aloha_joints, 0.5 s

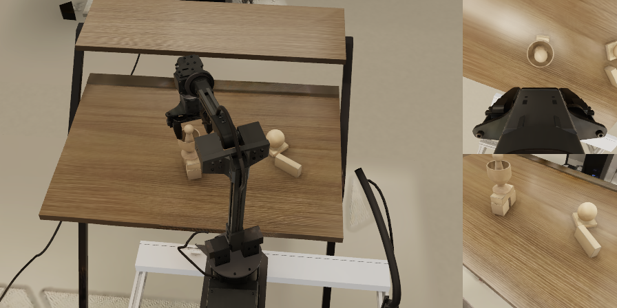R joints 23 -9 19 1 79 0, 233 98 168, -1 0 -100, 38 -93 -1, 50. Camera -663 -49 1091, 67 5 -74, 7 -100 -1
[0.404, -0.155, 0.340, 0.023, 1.386, 0.002, 0.98]

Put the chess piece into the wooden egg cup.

[0.408, -0.216, 0.407, 0.017, 1.366, 0.008, 1.00]
